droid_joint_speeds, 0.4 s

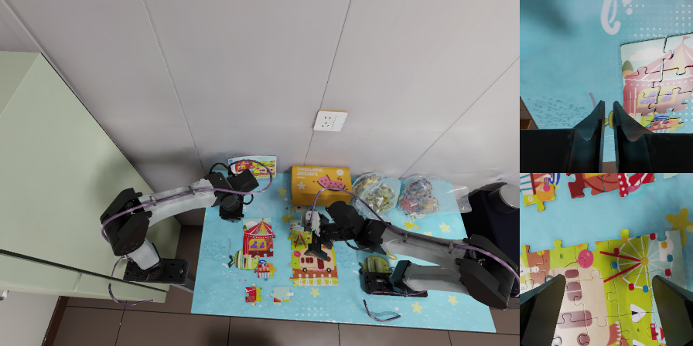R joints 57 75 31 0 -24 -16, 118 -106 69, 1 77 -64, 99 -8 -8, 86. L joints -53 96 67 -52 -4 -52, 176 145 78, 16 -8 -98, -2 -100 8, 8. Camera -126 46 1001, 47 2 -88, 6 -100 1

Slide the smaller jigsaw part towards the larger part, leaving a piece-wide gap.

[0.01, 0.00, 0.00, -0.01, 0.01, 0.00, 0.00, 0.07, 0.24, 0.12, 0.02, 0.02, -0.04, 0.91]
